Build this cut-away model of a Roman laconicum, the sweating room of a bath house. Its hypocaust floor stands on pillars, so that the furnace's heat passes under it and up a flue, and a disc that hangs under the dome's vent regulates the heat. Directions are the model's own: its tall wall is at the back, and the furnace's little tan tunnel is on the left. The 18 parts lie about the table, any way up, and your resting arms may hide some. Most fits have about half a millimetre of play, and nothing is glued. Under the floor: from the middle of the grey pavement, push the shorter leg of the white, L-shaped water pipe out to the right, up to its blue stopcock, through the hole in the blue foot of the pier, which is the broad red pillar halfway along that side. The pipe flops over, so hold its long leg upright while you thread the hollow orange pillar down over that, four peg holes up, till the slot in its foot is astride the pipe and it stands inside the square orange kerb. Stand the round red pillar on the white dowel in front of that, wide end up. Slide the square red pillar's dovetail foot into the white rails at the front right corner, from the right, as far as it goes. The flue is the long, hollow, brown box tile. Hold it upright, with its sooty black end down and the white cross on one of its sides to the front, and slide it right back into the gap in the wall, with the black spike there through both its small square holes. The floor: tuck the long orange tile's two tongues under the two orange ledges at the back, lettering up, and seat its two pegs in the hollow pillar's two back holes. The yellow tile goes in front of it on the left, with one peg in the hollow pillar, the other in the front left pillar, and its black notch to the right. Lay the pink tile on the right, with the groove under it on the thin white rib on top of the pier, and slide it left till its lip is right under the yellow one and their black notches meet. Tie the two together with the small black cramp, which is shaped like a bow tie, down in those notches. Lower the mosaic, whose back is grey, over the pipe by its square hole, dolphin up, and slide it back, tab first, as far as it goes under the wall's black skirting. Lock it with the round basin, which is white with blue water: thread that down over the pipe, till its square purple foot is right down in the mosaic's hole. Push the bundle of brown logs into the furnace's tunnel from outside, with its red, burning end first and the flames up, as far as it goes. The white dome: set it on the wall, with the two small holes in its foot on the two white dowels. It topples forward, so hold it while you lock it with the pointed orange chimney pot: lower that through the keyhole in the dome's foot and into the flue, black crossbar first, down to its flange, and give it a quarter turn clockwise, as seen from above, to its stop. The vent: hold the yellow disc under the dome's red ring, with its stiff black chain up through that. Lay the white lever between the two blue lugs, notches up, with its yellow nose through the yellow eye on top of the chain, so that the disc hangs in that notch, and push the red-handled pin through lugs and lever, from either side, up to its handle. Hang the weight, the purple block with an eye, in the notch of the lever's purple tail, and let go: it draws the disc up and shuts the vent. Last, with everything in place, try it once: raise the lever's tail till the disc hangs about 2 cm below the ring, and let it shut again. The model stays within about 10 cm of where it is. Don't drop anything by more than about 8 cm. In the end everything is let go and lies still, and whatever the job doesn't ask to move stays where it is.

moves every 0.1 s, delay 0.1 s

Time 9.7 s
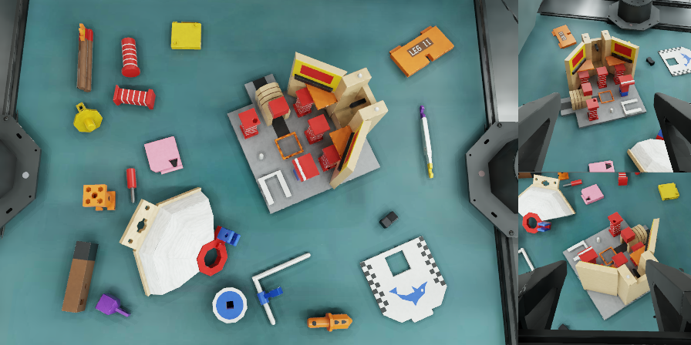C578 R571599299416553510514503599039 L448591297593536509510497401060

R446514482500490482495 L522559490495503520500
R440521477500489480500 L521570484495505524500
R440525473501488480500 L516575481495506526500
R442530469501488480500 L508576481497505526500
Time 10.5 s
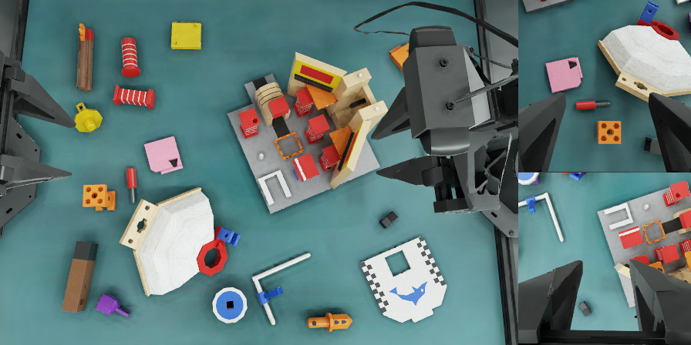C578 R535623279451587495489500599034 L451640285558581496505491401059

R459544459503490484500 L478568487504503527500
R465546459504490485500 L477558490504503523500
R470549458504490485500 L477549494505503519500
R475550459504490486500 L485538498504502513500
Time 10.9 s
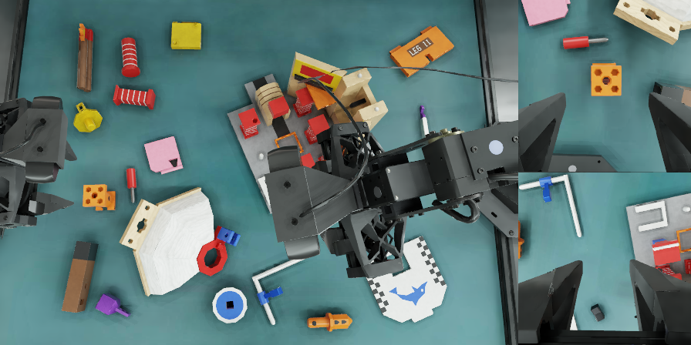C578 R523642265472596495477499597034 L442661281534594498504496400059

R478551459504490486500 L490532499504501510500
R484551460504491487500 L498525500502500506500
R488551462504491488500 L502523500502501503500
R492543467503492490500 L503514501
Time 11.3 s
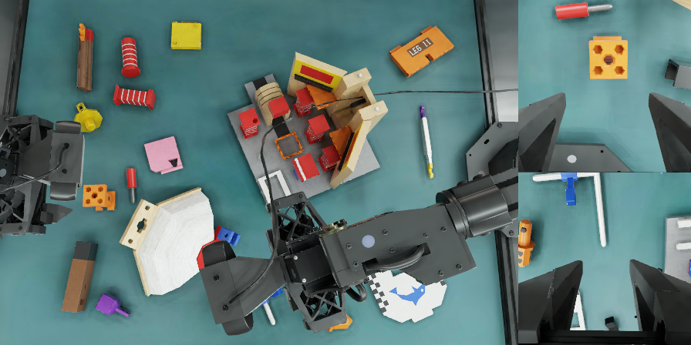C578 R519664251491600499467498594034 L440671281526597500503499400059

R494536473503493492500 L503506501
R495525481501495496500 L502502501
R495519487500497499500 L501502501
R495514493 L502501501
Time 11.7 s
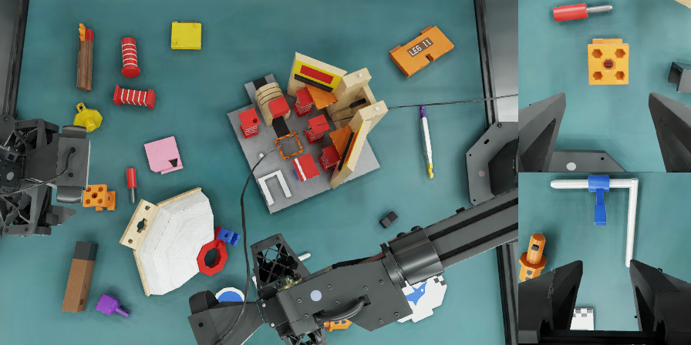C578 R519677244501600502461498592034 L440672281526597500502499400059

R495512495
R497506497 L501501501
R499500498
R499496499
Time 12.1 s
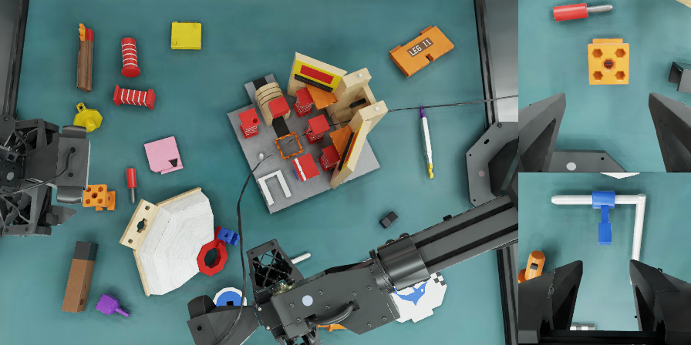C578 R518682244500600502461498592034 L440672281526597500502499400059

R499495498 L501502501
R499495499
R499494499
R499494498
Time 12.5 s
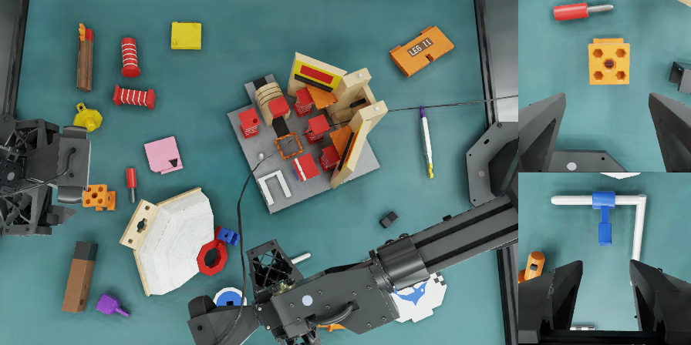C578 R518682244500600502461498592034 L440672281526597500502500400059

R499495498
R499495499 L502499500
R499495499
R499494499
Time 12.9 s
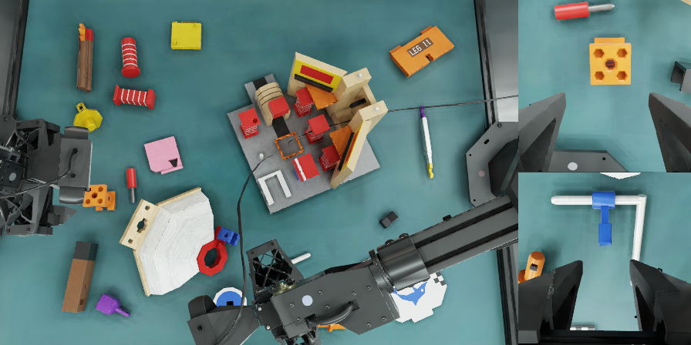C578 R518682244500600502461498592034 L440673281525597501503500400059

R499494498 L502498499
R499495498
R499495499 L501499499
R499494499 L501498499
R499495499
R499495499 L501498500
R499495499
R499494499
R499494499
R499495499
R499495499
R499494499
R499495499
R498494499
R497504498498499500500
R496511497
R495515499497500501500
R496511500
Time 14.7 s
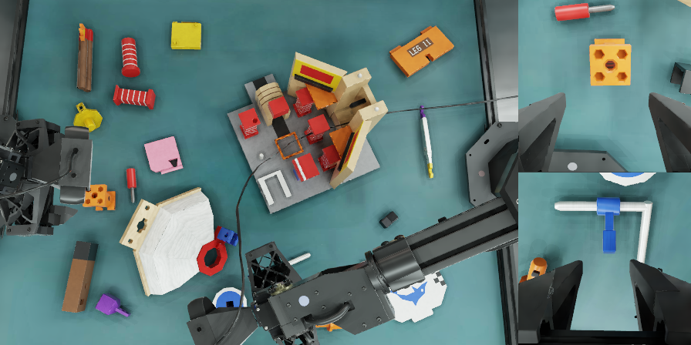C578 R517686242500600500460500592034 L440673281525597501503500400059

R496508501
R497507502
R497507503
R498506503
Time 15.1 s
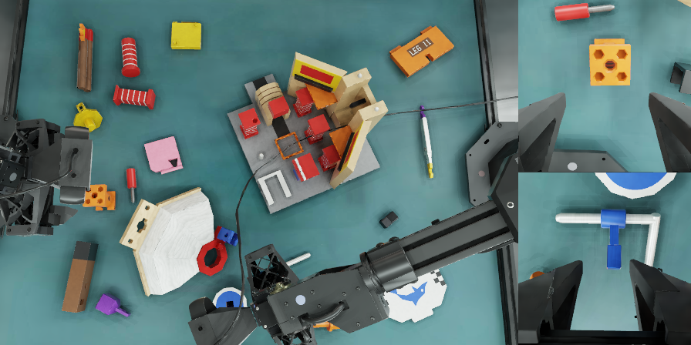C578 R517689242500600499460501592034 L440673281525597501503500400059

R497504503
R498504503
R498504503
R497502503
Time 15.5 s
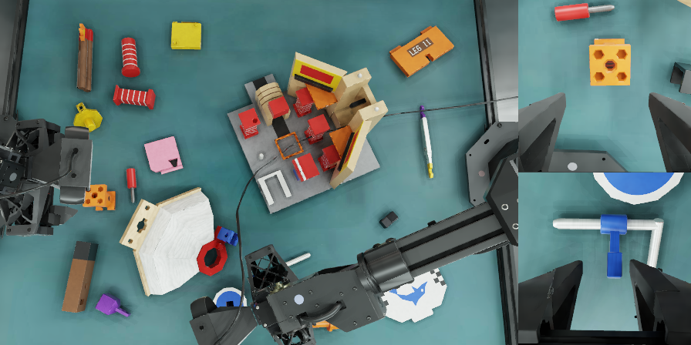C578 R517692242500600499460501592034 L440673281525597501503500400059

R497500503
R497498503
R498497503
R498496504
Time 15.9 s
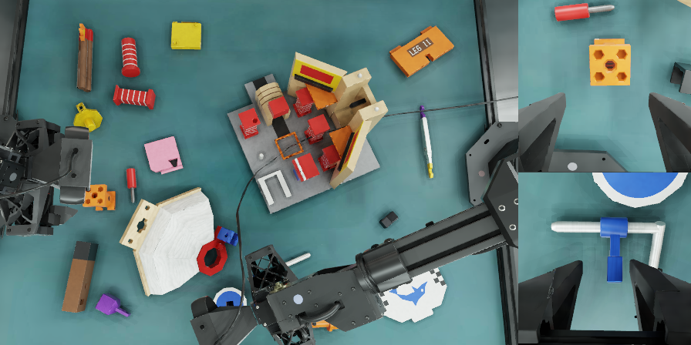C578 R517693242500600498460501592034 L440673281525597501503500400059

R498496502
R498497502
R498497502
R498496502
R498497502
R498497502
R498497502
R498497502
R498497501
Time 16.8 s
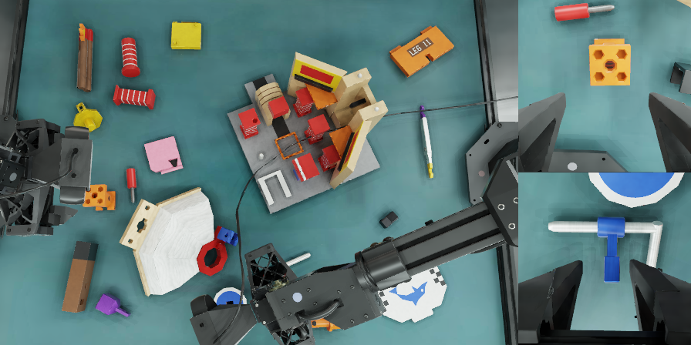C578 R517693242500600498460501592034 L440673281525597501503500400059

R499497500
R499497500
R499497500
R499496500
R499497500
R498496500
R499497500
R499497500
R499497499
R499497500
R499497500
R499497499
R499497500500500500466
R499497500500500500466
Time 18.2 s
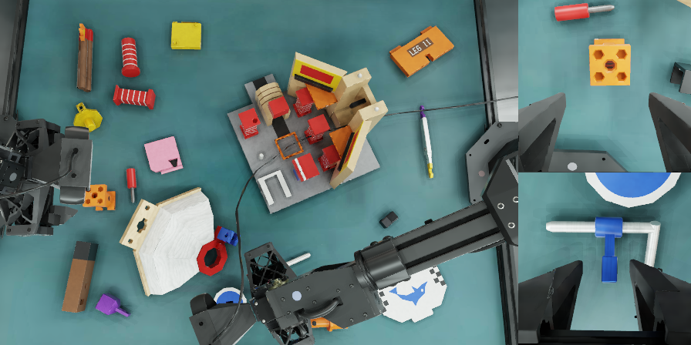C578 R517693243500600499460501592020 L440673281525597501503500400059

R499497500500500500481
R498497499500500501490
R498497499500500501490
R498497499499500501490
R498487499
R499478499
R499468499500495501490
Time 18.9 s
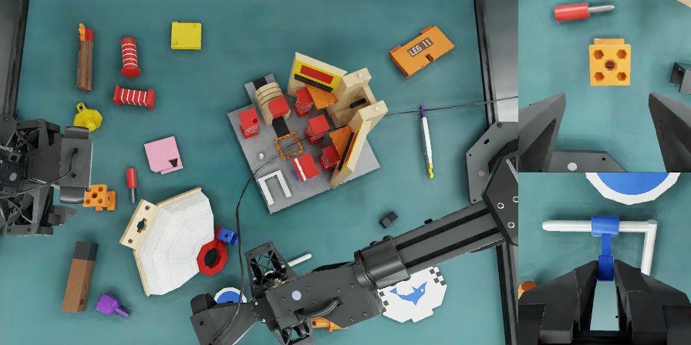C578 R518693243502600499460501592010 L440673281525597501503500400059

R496459497499490503490
R497461498499482503490
R498466497499476503490
R499475497499472503490
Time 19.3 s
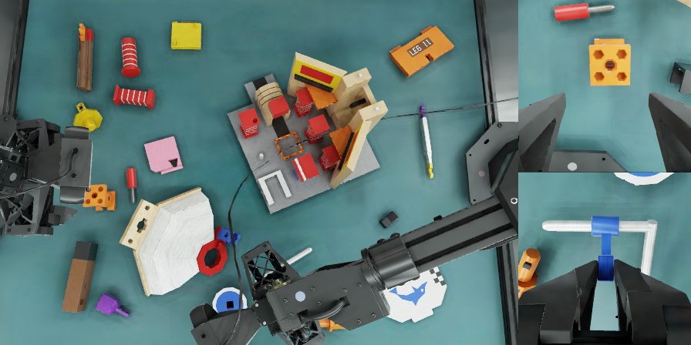C578 R519684243504600500442502581010 L440673281525597501503500400059

R499478497499471504490
R499482497499470504490
R501485496500468504490
R502489496500467503490
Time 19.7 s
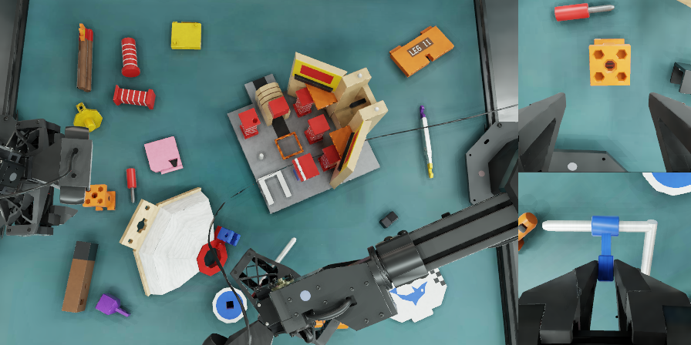C578 R518681244502600500415502553010 L440673281525597501503500400059

R504492495500467502490
R504495495500468502490
R505497496500468502490
R505499496500467502490
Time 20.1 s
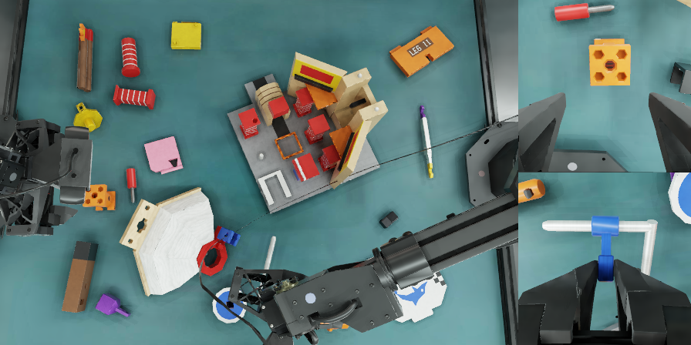C578 R519682244502600501401502514010 L440673281525597501503500400059

R504498495500467503490
R504498495499468502490
R504497495499468502490
R505498495500470502490
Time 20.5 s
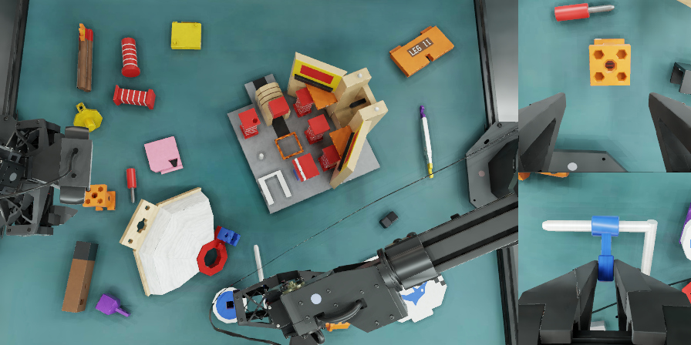C578 R520684244502600501404502472010 L440673281525597501503500400059

R505498495500472502490
R504503495500478502490
R504508495499483501490
R503511495499490501490
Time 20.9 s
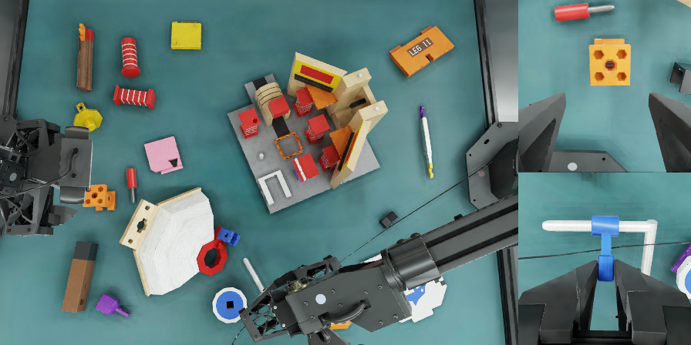C578 R521687244500600501416501445010 L440673281525597501503500400059

R503516495499496500490
R502511496
R503508497
R503504497
